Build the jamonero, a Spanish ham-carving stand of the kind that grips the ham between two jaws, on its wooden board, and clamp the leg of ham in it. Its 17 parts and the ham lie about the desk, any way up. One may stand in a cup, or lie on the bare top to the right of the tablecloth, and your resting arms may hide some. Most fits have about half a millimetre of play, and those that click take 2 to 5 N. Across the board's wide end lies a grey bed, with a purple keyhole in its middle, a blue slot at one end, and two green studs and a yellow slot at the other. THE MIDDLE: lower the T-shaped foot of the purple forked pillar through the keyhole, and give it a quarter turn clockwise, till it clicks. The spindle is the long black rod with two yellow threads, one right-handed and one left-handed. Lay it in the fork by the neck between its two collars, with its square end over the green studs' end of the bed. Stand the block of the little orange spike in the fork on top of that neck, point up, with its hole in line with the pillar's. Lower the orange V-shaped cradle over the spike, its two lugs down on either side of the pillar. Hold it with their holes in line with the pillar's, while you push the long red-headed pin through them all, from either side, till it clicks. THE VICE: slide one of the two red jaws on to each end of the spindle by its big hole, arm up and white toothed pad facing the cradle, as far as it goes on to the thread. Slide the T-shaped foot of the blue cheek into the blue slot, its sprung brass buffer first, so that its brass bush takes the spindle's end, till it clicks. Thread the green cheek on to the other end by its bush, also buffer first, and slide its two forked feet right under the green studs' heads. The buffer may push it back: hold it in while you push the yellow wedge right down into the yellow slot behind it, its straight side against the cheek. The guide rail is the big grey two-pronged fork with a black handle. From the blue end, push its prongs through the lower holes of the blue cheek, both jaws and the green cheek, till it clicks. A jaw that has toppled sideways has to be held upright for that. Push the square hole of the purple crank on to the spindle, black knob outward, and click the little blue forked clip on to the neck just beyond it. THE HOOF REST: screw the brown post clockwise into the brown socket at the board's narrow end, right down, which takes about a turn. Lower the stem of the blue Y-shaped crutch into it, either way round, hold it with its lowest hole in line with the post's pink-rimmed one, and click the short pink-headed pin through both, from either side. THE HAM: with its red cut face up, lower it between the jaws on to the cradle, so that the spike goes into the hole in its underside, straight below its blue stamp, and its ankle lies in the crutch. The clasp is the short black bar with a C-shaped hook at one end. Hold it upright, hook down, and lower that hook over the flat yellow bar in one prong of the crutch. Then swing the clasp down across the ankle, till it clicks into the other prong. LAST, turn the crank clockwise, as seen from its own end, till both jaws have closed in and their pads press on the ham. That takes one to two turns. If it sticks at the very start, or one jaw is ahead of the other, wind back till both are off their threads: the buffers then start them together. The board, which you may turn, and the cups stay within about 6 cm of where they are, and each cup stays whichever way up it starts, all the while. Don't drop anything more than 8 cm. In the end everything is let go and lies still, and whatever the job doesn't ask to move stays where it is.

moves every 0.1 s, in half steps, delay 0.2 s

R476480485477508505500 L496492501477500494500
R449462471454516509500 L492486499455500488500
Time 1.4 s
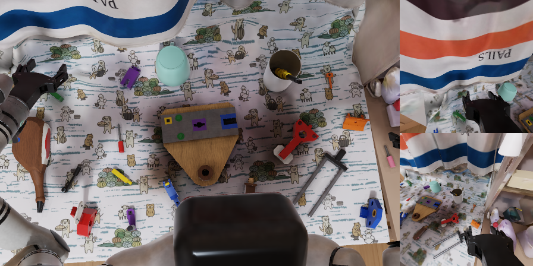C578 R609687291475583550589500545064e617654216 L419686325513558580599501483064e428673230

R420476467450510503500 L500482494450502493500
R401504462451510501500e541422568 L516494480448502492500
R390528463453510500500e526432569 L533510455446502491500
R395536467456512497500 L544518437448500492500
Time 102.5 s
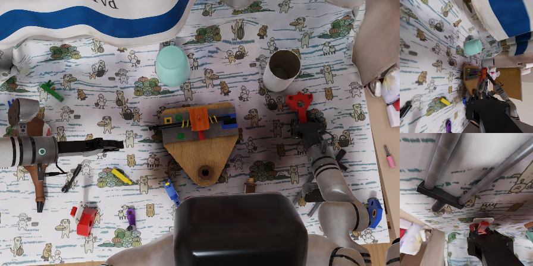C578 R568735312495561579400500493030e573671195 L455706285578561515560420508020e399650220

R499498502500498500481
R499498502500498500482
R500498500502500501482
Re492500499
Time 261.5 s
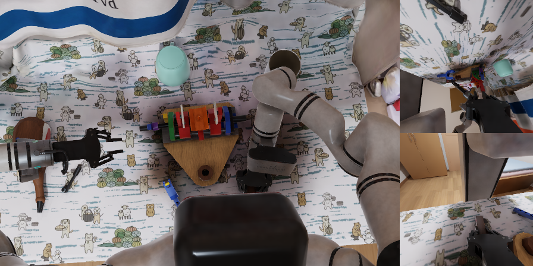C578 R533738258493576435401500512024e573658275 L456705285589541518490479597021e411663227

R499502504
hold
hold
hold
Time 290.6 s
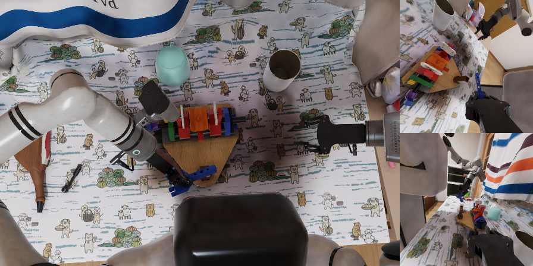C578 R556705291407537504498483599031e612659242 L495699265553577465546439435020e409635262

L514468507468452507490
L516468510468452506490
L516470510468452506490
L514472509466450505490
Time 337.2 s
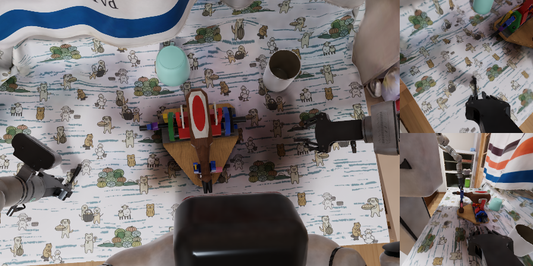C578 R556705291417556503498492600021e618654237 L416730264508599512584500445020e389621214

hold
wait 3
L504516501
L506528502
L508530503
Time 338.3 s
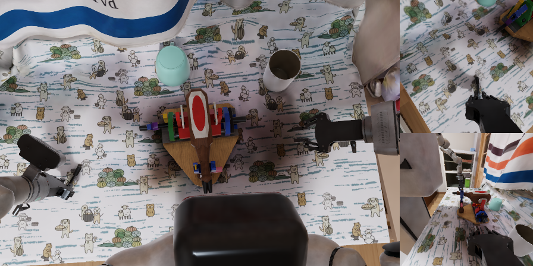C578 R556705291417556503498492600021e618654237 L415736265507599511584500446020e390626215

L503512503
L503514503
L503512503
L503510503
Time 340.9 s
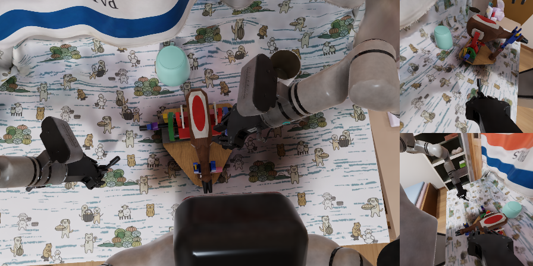C578 R506681285442581489512521597021e599637277 L447718273546588511550484415004e390626220

R461508490527476484500 L609438527522532461496
R485500495510490495500 L608438526524532462496
L608438526527530461496
L609436527527528461496e536576530
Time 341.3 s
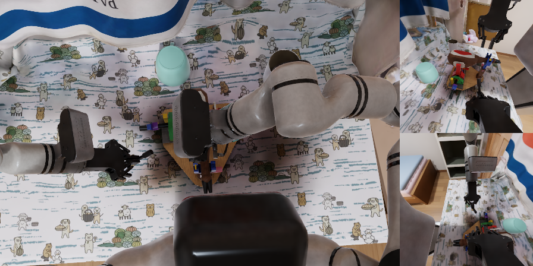C578 R493682282455589497493500600021e579628289 L468706277570571508523489403004e392635223

L567462515515514476496e526552518
L526486505505504491496
hold
hold
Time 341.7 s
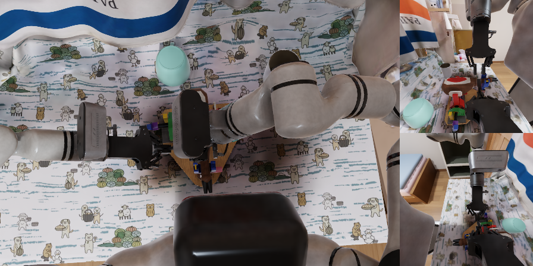C578 R493682282455589497493500600021e578628289 L485696281584555506506501400004e397646228

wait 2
R500502500488524504500
R498502499475546506500
R498502499470552506500
R498502499471552509500
R501502498469552508500
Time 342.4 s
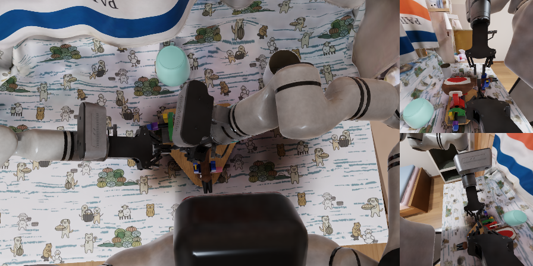C578 R493682281453588497515511598021e580630288 L485696281584555506506501400004e397646228

R500500500468552507500
R500500500468550507500
R500500500468550507500
R502500501468550507500
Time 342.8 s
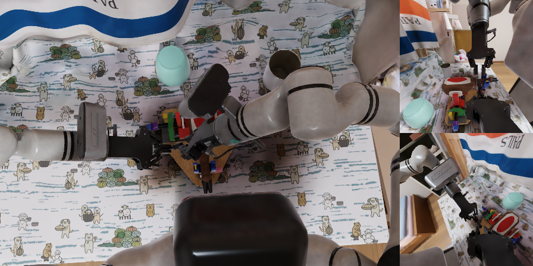C578 R493683281448585496546531583021e584634286 L485696281584555506506501400004e397646228

R500500500468550507500
R502502501466548507500
R500500500465548509500
R501500503463548508500
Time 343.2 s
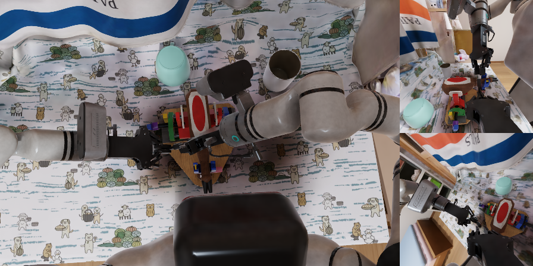C578 R494683281442582497571552547021e588639283 L485696281584555506507501400004e397646228

R502500501463546508500
R502500501461548507500
R500500500461546507500e506534477
R499500502461546507500e504532478
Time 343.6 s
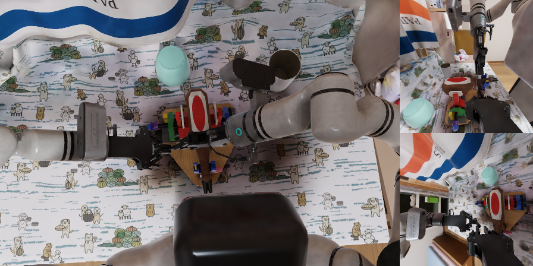C578 R494683281438578496578562509021e591644279 L485696281584555506507501400004e397646228

R502502501459546507500
R502500501459544507500
R501500503459544507500
R499500502457544506500
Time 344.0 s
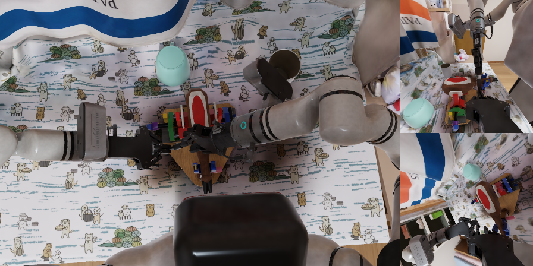C578 R495684281433574496571561465021e593650275 L485696281584555506507501400004e397646228

R499500502457542506500
R499500502457542508500
R499500502455542507500
R499500502455542507500
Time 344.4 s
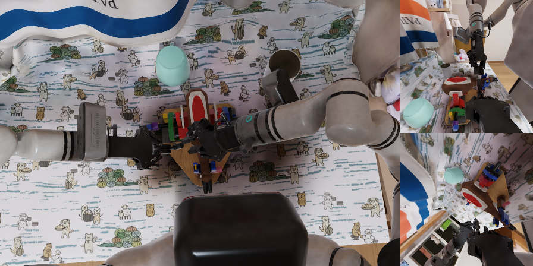C578 R495684281429570496548544424021e594655270 L485696281584555506507501400004e397646228

R499500502455540507500
R497500501455540507500
R497500501453540507500
R497500501473522503500
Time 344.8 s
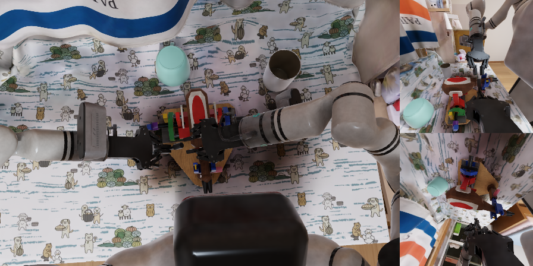C578 R495684281425566496520516403021e595660265 L485696281584555506507501400004e397646228

R499500502493506502500
hold
hold
hold
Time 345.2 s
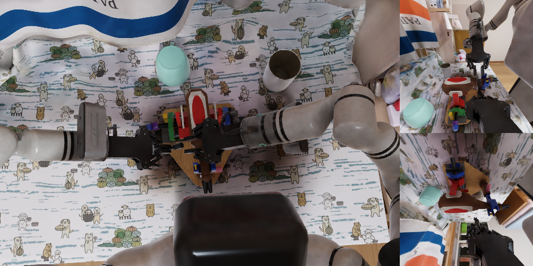C578 R494684281423564495507501400021e595662262 L485696281584555506507501400004e397646228

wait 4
R493502502
R487506502
R485508499
R487508500
R489508500
R489508500
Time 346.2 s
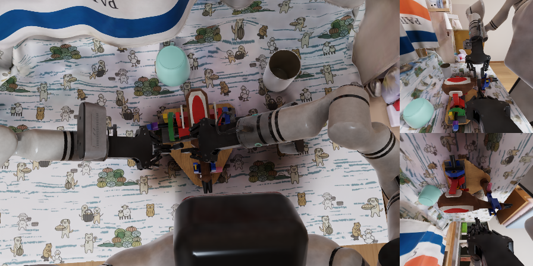C578 R492685282423563496506501400021e593662262 L485696281584555506507501400004e397646228

R492506499
R494504500
R494504500
R494506500
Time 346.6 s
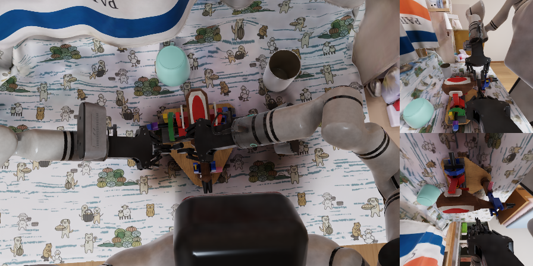C578 R491686282422563496506501400021e592663262 L485696281584555506507501400004e397646228

R494506500
R494506500
R494504498
R494504498
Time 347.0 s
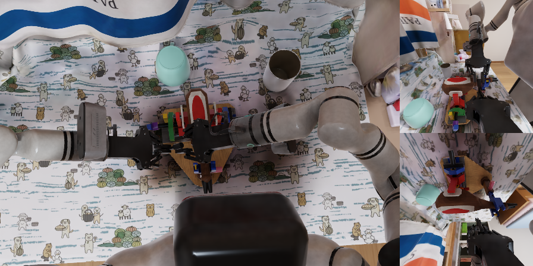C578 R489687282422563496506501400021e591664262 L485696281584555506507501400004e397646228

R496504501
R496506501
R494506500
R496504499
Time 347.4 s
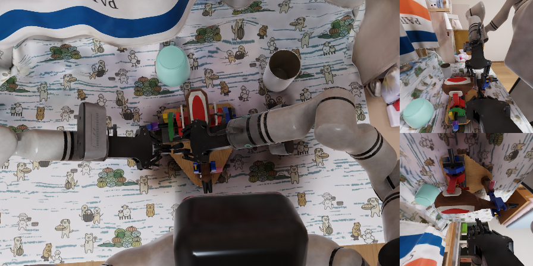C578 R488688282422563496506501400021e590664262 L485696281584555506507501400004e397646228

R496504499
R496504501
R494504500
R496504499500500500480
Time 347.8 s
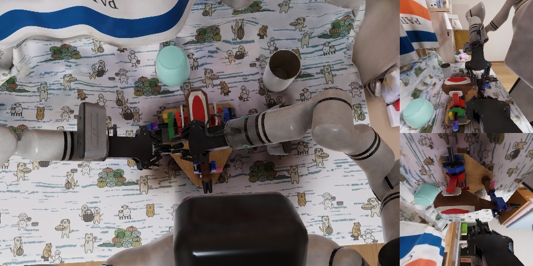C578 R488689282422563496506501400021e590664262 L485696281584555506507501400004e397646228

R499502497500500500480
R502502501500500500489
R502502501500500500490
R502502501498500499490
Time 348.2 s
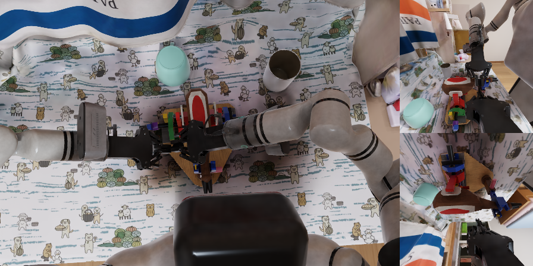C578 R487689281422563496506501400011e589665262 L485696281584555506507501400004e397646228

R502502501499500497490
hold
hold
hold
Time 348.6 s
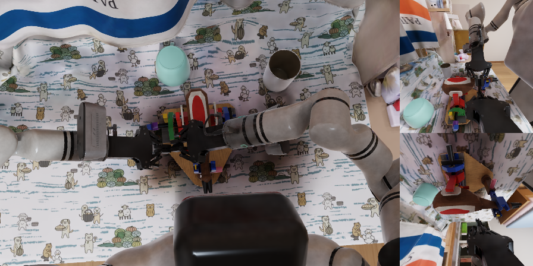C578 R487689282422563495506500400011e589665262 L485696281584555506507501400004e397646228

hold
L500500500500500500514
L500500500500500500513
L501500498500500500511
hold
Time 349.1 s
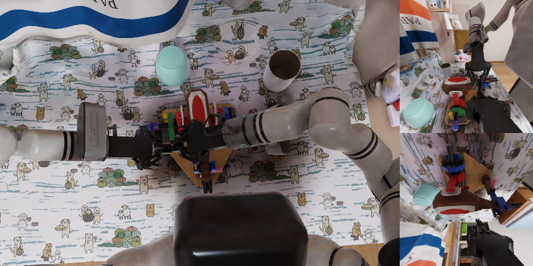C578 R487689282423563495506500400011e589664262 L485696281584555506507501400010e397646228

hold
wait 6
L481488500
L460474498
L444500514499498504513
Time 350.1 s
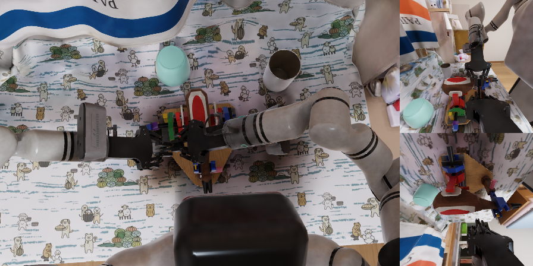C578 R487689282423563495506500400011e589664262 L484696281584555506506501400016e397645227

L441530528497498508513
R498486499512480490490 L440564544498498512509
R498472499525460477490 L442586554497498514500
R500464500530450475490 L449600554497498514500
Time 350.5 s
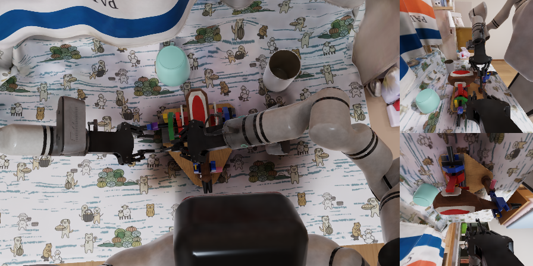C578 R487689281424565494509501400011e588662265 L473699285581558507508501400028e396644229

R505466498528448474490 L456600552499498515500
R510470495526448475490 L472608549497498514500
R511470493523448477490 L485612548497498514500e560542564
R514474490519446477490 L503564527499500508500e541530538
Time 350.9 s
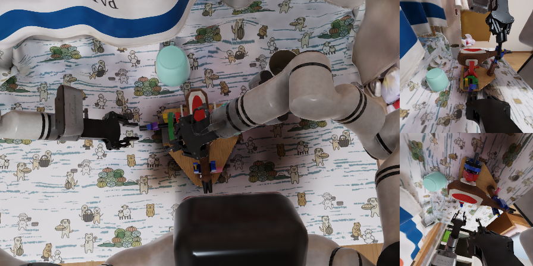C578 R488683281440579485544516411011e579647281 L461720296574567508511501401029e402648239

R517476489516444478490 L515516505
R520480486512442479490 L508498503
R521482484509442480490
R522486480507442481490
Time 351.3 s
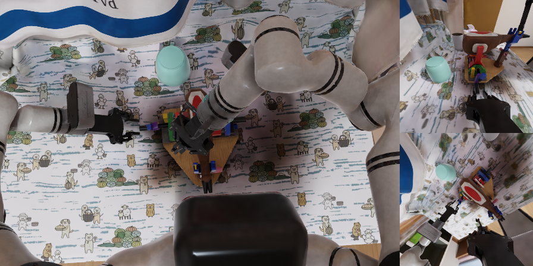C578 R491679279462589476577517439011e567631289 L460731301570571508511500401029e408653246

R521488476504442482490
R521492476500440483490
R521496476495440483490
R516510478494456487490
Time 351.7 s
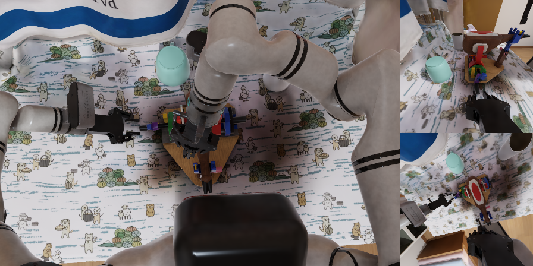C578 R496676276485594470597508478011e555621289 L460731301570571508511500401029e408653246

R511524481495470490490
R508518490498486495490
R502506494e500486500
Re506484502
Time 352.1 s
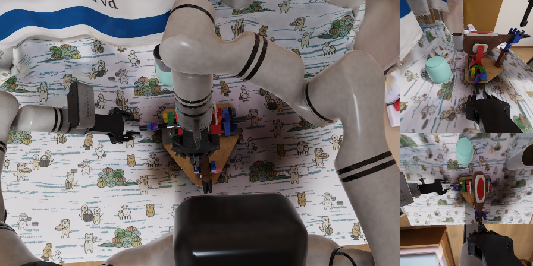C578 R499678273502594465600500506011e545617287 L460731301570571508511500401029e408653246

hold
hold
hold
hold
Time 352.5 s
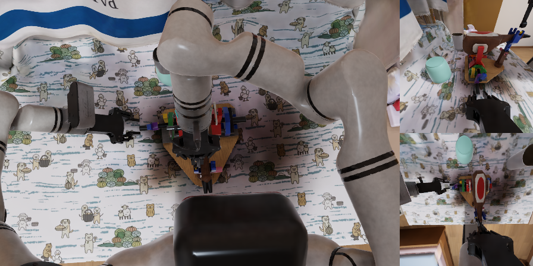C578 R500679272503594465600500507011e545616287 L460731301570571508511500401029e408653246

R499502497502498501490
R499504496504496501490
R499506497
R500508500503498503490
R500508500e509494503
R502508501e508490503
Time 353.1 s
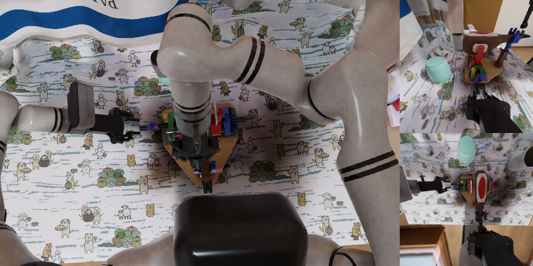C578 R499679272502594467600501509011e546616287 L460731301570571508511500401029e408653246

hold
R500504500
R499506502
R499506502
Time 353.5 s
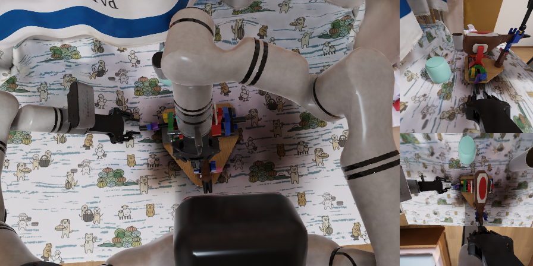C578 R499681272502595468600502510011e547615288 L460731301570571508511500401029e408653246

R499506502
R499506502
R499506502
R501506498504500499490e504490501
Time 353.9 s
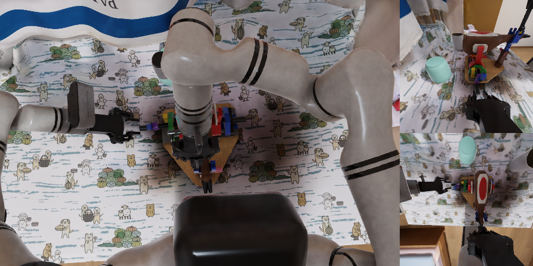C578 R499681272501595468599502510011e547615288 L460731301570571508511500401029e408653246

R501506496509500499490e508488503
R499500497508500501490
R499502497508500501490
R501504498510500501490
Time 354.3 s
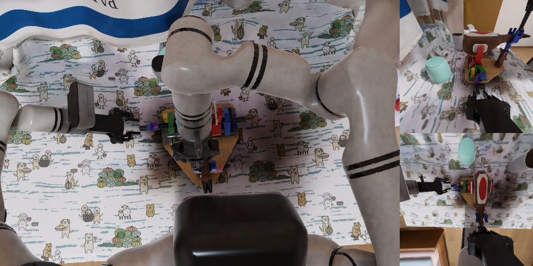C578 R499682272502596471600501510011e548614288 L460731301570571508511500401029e408653246

R501504498508500501490
R501504498506500500490
R501504496508500501490
R501502498508500501490
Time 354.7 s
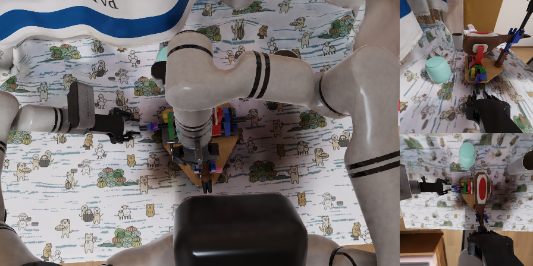C578 R499683271501597476599501510011e549614288 L460731301570571508511500401029e408653246

R502504501
R502506501
R500508500
R500506500
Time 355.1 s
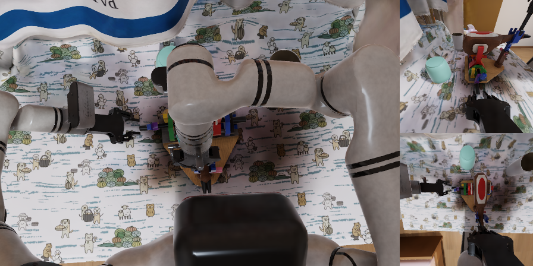C578 R499683270501598480599501510011e549613288 L460731301570571508511500401029e408653246

R500504500
R502504501
R502504501
R500500500
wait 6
R506502500498500516490
R515502501499500533490
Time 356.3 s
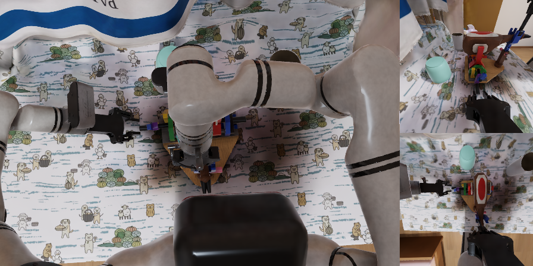C578 R499684270501598481599501510011e551614289 L460731301570571508511500401029e408653246

R521504506497504539490
R521504507497504539490
R519506507495504538490
R519506505495504538490
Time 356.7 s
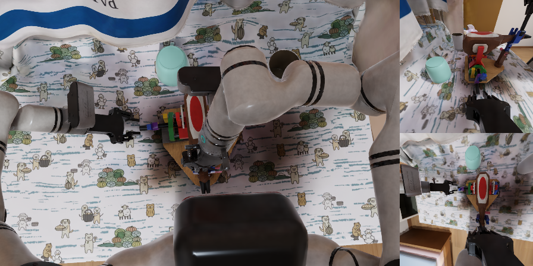C578 R501684270480596479597523511011e568621290 L460731301570571508511500401029e408653246

R519508505495504538490
R518510504495504537490
R511506504496506522490e556554456
R509506503497504520490e545550452
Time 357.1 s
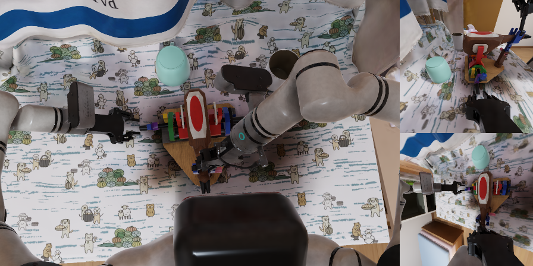C578 R505685270454586476587549510011e589634284 L460731301570571508511500401029e408653246

R509508499497500526490
R509508499495504526490
R509506499494504521490
R507506498494502521490
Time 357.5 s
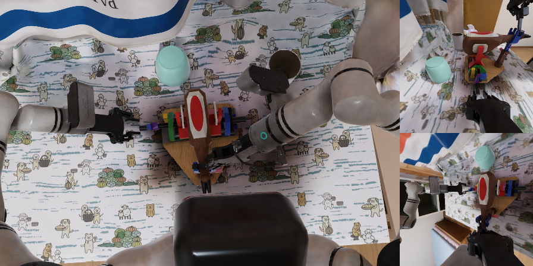C578 R507687271440576475577563509011e600644274 L460731301570571508511500401029e408653246

R506506500494502521490
R504506499496502518490
R504506499496504516490
R504504499496502516490
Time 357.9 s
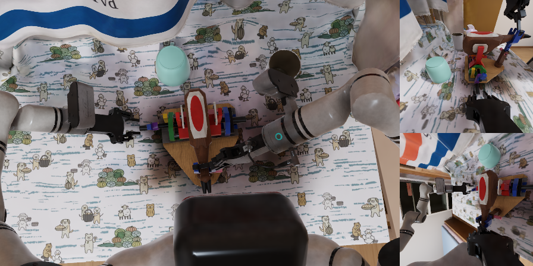C578 R508688271430567474568573508011e606651264 L460731301570571508511500401029e408653246

R504504501497502514490
R502504501497502514490
R502504501497502514490
R504504501496502511490
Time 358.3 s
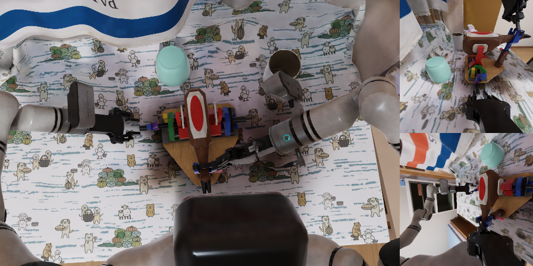C578 R509689271423558474558581507011e607656257 L460731301570571508511500401029e408653246

R504504499496502511490
R503504499498502512490
R502504501498502512490
R502504501497500514490
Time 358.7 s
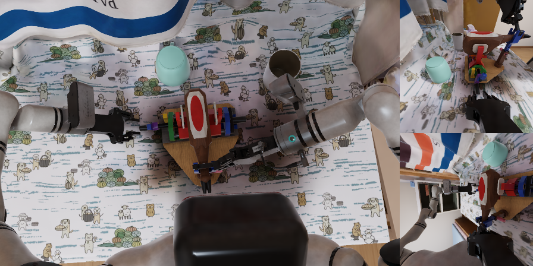C578 R509690271418551473551586505011e607659252 L460731301570571508511500401029e408653246

R502504501497500514490
R503504499496502511490
R503502499497502508490
hold
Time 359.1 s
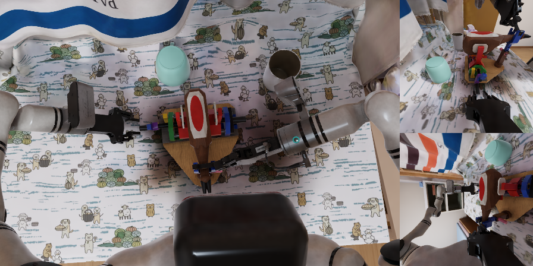C578 R510691271414543473543590505011e606662249 L460731301570571508511500401029e408653246

hold
hold
hold
R502502501500500506490
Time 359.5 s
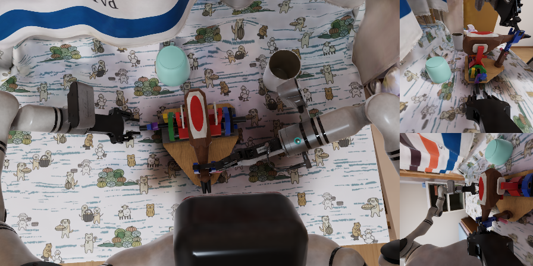C578 R510691271413540473541591504011e606663247 L460731301570571508511500401029e408653246

R502504501499500510490
R500504500497500509490
R500504500499500510490
R502504501498502512490
R502502501497502509490
